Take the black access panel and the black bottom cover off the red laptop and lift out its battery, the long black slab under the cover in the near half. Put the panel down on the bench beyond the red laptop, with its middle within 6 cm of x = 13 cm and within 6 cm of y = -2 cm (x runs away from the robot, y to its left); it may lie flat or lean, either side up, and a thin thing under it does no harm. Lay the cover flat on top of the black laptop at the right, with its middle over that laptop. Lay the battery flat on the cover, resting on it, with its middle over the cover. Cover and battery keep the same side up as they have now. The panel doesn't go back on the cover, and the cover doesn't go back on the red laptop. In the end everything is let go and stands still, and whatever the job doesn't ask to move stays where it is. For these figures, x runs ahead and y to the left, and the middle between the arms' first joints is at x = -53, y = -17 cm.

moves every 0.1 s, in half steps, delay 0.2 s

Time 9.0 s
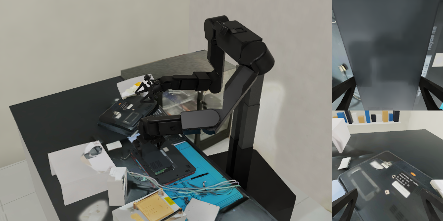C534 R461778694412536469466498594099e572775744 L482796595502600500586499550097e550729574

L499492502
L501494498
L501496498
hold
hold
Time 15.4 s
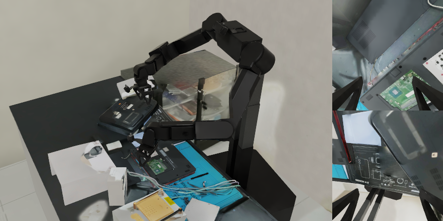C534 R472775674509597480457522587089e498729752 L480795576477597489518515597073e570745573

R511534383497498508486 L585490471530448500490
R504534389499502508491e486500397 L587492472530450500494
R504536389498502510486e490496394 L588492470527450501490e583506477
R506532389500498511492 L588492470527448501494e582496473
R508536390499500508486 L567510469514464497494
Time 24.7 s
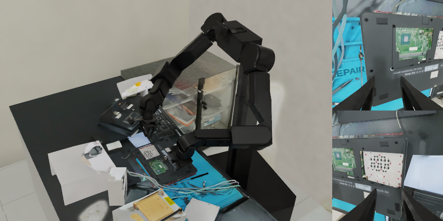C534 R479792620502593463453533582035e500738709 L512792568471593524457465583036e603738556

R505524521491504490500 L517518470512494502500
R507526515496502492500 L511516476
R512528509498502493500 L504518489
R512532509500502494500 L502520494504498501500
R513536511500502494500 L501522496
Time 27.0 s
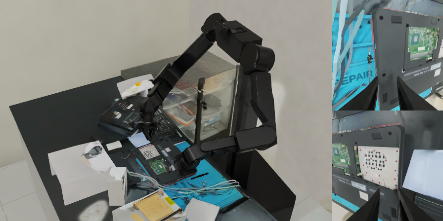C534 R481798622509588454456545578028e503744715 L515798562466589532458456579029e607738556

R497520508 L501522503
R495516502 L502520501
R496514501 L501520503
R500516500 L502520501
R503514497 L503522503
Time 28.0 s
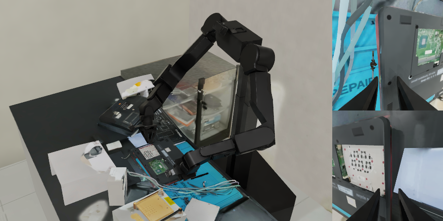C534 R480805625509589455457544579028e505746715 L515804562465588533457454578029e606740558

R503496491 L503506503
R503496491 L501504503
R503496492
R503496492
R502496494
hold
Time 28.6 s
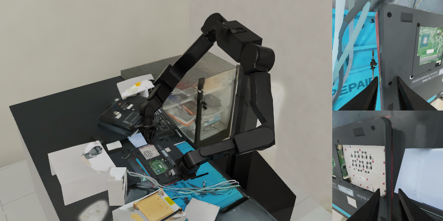C534 R480805624509589454457545579028e505746715 L515804562466588532458455578029e606740558

hold
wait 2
R506500489 L497502508
R511500483 L495502515
R511500481 L493502519
R506502489 L493500512
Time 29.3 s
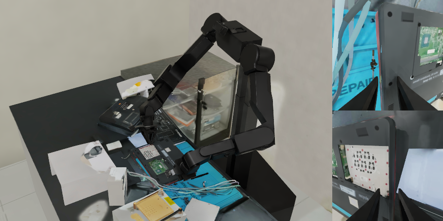C534 R481805622509588454457545578028e505746714 L515805563466589532457455578029e606740558

R508500490 L495500513
R511498487 L494502517
R514498484 L492502523
R518498481 L490504528
R520498480 L489506530
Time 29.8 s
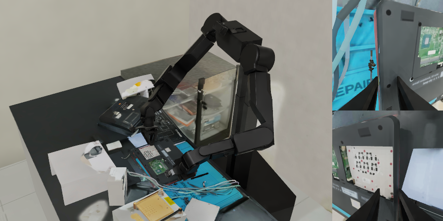C534 R481805621508589454459545579029e505746713 L514805563467589531456456578029e605741558

R520496480 L492506529
R520496480 L492506529504504501500
R520496480 L492506529504504501500
R520496480 L492506529
R519496482 L492506529
R519496482 L492506529504504501500
R519496482 L492506529504504501500
R519498482 L492506529
R519498482 L492506529
R519498482 L492506529
R519496482 L492506529
R520496480 L492506529
R519496482 L492506529
R516492478 L489500526
R513488477 L485496524
R509482476 L481492523504504501500
R505478474 L480488520504504501500
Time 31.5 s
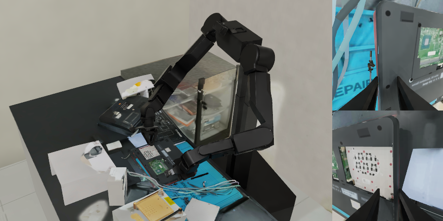C534 R481806621508589455459544580029e505746712 L514805564467589530455457578029e605741559

R505474474 L479482518503504503500
R503470474 L479478518502504505500
R503466475495496502500 L479472518502504505500
R504460476494496504500 L481466517502504507500
R504454476494496504500 L481460517502506507500
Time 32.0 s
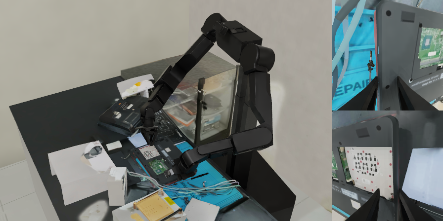C534 R481805621509589456460544581029e505746712 L514805564469590530453458578030e604741558

R506448477492494504500 L482456515501506509500
R505450474492492505500 L481458512500506511500
R505458474492492505500 L481464512501506509500
R505464474492492505500 L483470513501504509500
R503464474492492505500 L483470513501504509500
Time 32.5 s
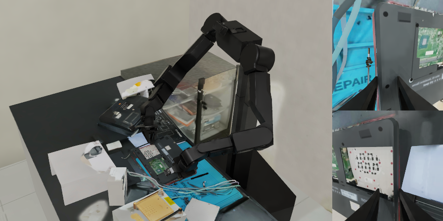C534 R482803622509590457462543582030e505746712 L515804564470590530454458578030e604740558

R503464474492492505500 L482472515501506509500
R503464474492494505500 L482472515504506508500
R503464474492494505500 L483474513504506508500
R505464474492492505500 L483474513501504509500
R505466474492492504500 L483474513502504507500
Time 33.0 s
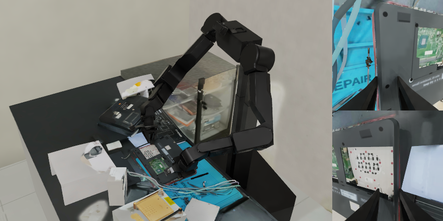C534 R482803622509590457462543582030e505745712 L514803564470590530454458578030e604740558

R505466474492492504500 L484476515502504507500
R505466474492494504500 L483478513502504507500
R508470477492494504500 L486482514502504505500
R508472477492494504500 L486482514502504505500
R509472476492494504500 L486482514502504505500
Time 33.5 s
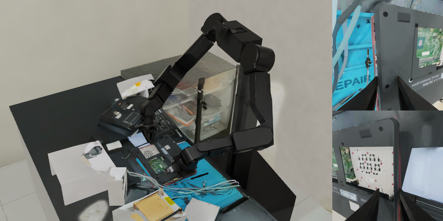C534 R481802622508590457461543581030e504745712 L514802564468590530454458578030e604740558

R511472476492492504500 L486482514502504505500
R511472476492492504500 L486484514502504507500
R511472476492494504500 L486484514502504505500
R511472476493494502500 L488484515502504505500
R511472476493494502500 L488484515502504505500
R511472476492492504500 L488484515502504505500
R511474476494492504500 L488484515502504505500
R511472476494494504500 L489484513502504505500
R509472476492494504500 L489484513502504505500
R509472476492492504500 L489486513502504505500
R510474478493494502500 L488486515502504505500
R509476480493494502500 L488486515502504505500
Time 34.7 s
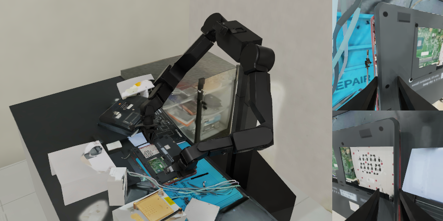C534 R481802621508590456460543581030e504745712 L514801564468590530455458578030e604740558

R510476478495494502500 L488486515502504505500
R510476478495494502500 L488486515502504505500
R508476477493494502500 L488486515502504505500
R510476478493494502500 L488488515502502505500
R510478478495496502500 L488488515502502505500
R509478480495496502500 L490488516503504503500
R510476478493494502500 L490488516503504503500
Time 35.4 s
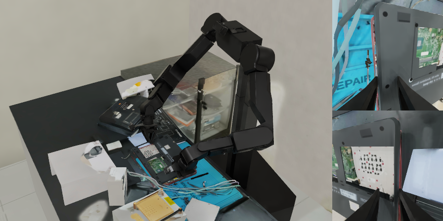C534 R481802621508590456460543581030e504745712 L513801564468590530455458579030e604740558

R510476478493494502500 L488490515502502505500
R510478478493494502500 L488490515502502505500
R510478478495494502500 L490490516503504503500
R512478479496494501500 L490490516505504504500
R510478478496496501500 L490490516502504505500
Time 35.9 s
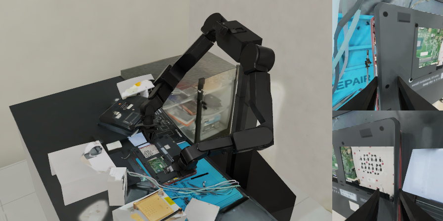C534 R481802621508590456460543581030e504745712 L513801564468590530455458579030e604740558

R510478478493496502500 L490490516
R510478478493494502500 L490490516
R512480479496494501500 L493492514
R505458491496494501500 L483472528
R494436504493496502500 L474452542
R482424515492496504500 L464436551502506505500
R482426519493494502500 L461434554502506507500
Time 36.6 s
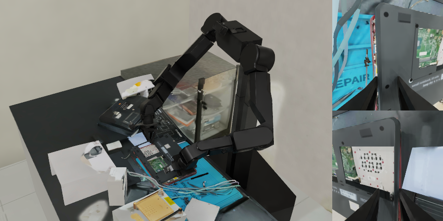C534 R480799623508590457460543581030e503744714 L513798565468590530453458578030e603740558

R478438530495496502500 L456450567502506507500
R473450544495498502500 L451462582502508505500
R479466533 L461478573505508504500
R478474532495496502500 L459486572504508506500
R479478535495496502500 L459496572501506503500
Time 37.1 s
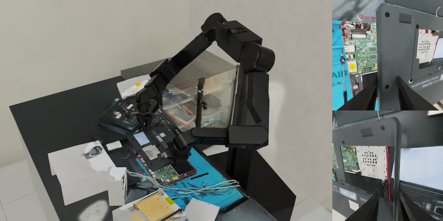C534 R473789634507589456461543581030e499740724 L505788576467589530455457578030e597740559

R472482547 L451496587503508503500
R468484552 L447492592505508504500
R473484550 L450494586503506503500e442510526
R475486546e503496539 L453494583503508503500e442508526
R472488547e503496537 L454494585503508503500
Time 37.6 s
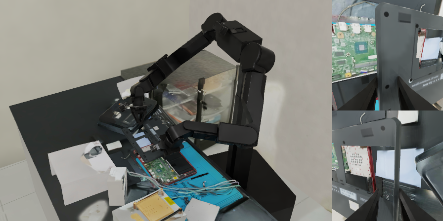C534 R465788647507589456460543581030e498738735 L496788588468590530455458579030e587744563

R472492547496500499500 L452500585504506501500
R477502551 L455504588504506501500
R476504553 L453504587504506501500
R477504551499500497500 L453500587504506501500
R478502549 L455498584502506501500
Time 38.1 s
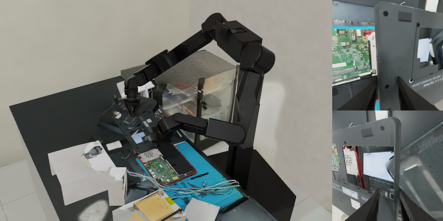C534 R456786661506589455460544580030e498735745 L487788603467589531457457579031e576746570

R477502551 L454498585504506501500
R475502551 L452498585504506501500
R474500548 L455500584502506501500
R473500552499502497500 L451496587502506501500
R469496550 L450494586
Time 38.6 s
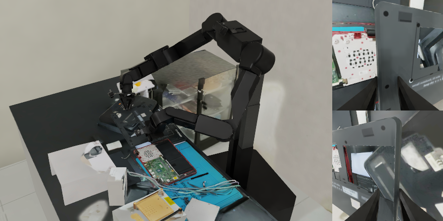C534 R448787676506589455461544581030e499732753 L478789617468589532458457580031e564747579

R468494546 L452492585503504503500
R466492547 L453492587503506503500
R466492547 L455496588502506501500
R466492545498502499500 L454494585502506501500
R466494547 L455494588504506501500
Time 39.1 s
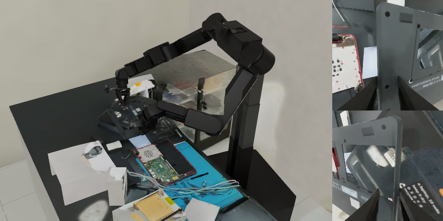C534 R440788691506589455461544581030e499728758 L468789631468589532458457580031e553747589

R470496540e488474504 L460498579502506501500
R473498533e487474500 L464500574
R479498522 L473496563501506503500
R490508503 L485508546
R497514490 L492518533
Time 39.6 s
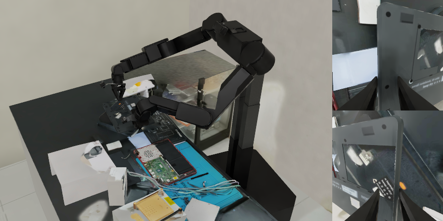C534 R433788704505589455464544582030e498724760 L460790643469589533460456581031e545745599

R501518485 L496522528
R503518480 L500522523
R504516478 L503520522
R506516479 L504520523
R505512481 L504516525
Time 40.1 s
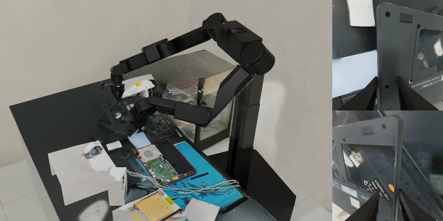C534 R432792705505589455464544582030e497724759 L458793644467589532461457581031e543745602

R505512481 L504516523
R505514481 L504518523
R508512479 L504516523
R508508479 L504512523
R508506479 L504508523
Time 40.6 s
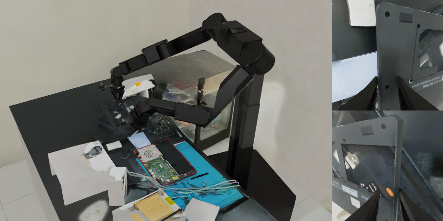C534 R432794705505589454464544582030e496724758 L458796644467589532462457582031e544745602

R506504479 L504508523
R508504479 L504508523
R508506479 L504508523
R508506479 L504508523
R506504479e495496492 L504508523
R506504479 L504508523
R509506482 L506508524
R507504481 L504506523
R507504481 L504508523
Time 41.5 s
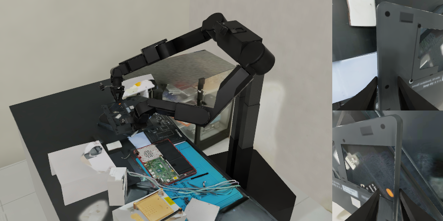C534 R431794705505589455464544582030e496724757 L458796644467589532462457582031e544745603

R507504481 L504506523
R509506482 L504506523
R509506482 L504506523
R505500493498498499522 L505500508503502497521
R499492504498498499522 L506494494503502497521
R497488509500498500514 L504486484501498498513
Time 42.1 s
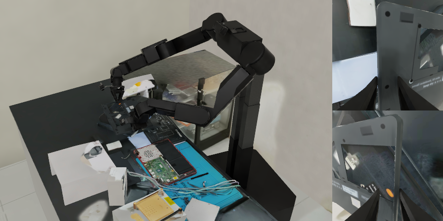C534 R432793704505588453463545581038e496723757 L458796646468589533462456581038e544745603

R495486515 L502486471
R492466516 L503470467
R488446515 L504456461
R487424512 L501442449
R487414512 L501436445494498504500
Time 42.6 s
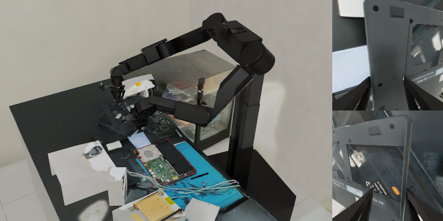C534 R433790703509588454463546581052e496723759 L460790648470588536462454580051e544745601

R521442471500484513500 L531460409495498502500
R553472432499466519500 L559486373495496502500
R580496404500454517507 L581508342494492500500
R593516402502454513507 L592518348495492496500
R595522398502454513508 L586502363496494499500
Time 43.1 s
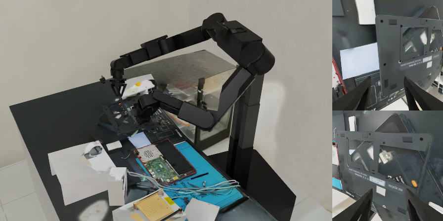C534 R439777692507588453445542572054e496720761 L469781631469588536464454581051e552743587

R593516396499454515505 L581494366
R589514396499454515507 L583496360496494501500
R589516401502454513505e488512451 L588502358496494499500
R589516401502456513507 L587502359496494499500
R584510403500456517505 L588500358494492498500
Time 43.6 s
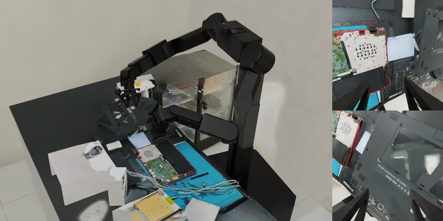C534 R460781666513589457417534544065e495725752 L488780605469587537465453581051e576742568

R576498398498456518506 L590498358495492496500e608448433
R574498397498456518500 L590498358495492496500e606440437
R572498396498458518506 L588498351491492497500
R573500399498458516505 L591500354492492497500
R572500401500456517507 L593502355493490495500
